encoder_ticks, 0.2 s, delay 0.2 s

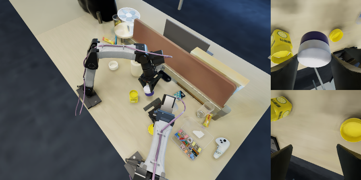R joints 32 74 56 -45 -13 37, 205 -111 137, 25 43 -87, 2 -90 -44, 86. L joints -34 112 104 -66 16 -44, 299 21 169, 7 -38 -92, 11 -92 38, 60. Camera -23 -273 877, 30 41 -86, 79 -61 -1
2413,2891,2680,1538,1896,2472,86,1656,3319,3230,1301,2229,1548,60

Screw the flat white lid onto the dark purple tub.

2392,2995,2778,1357,2000,2507,87,1612,3502,3461,1165,2106,1319,18
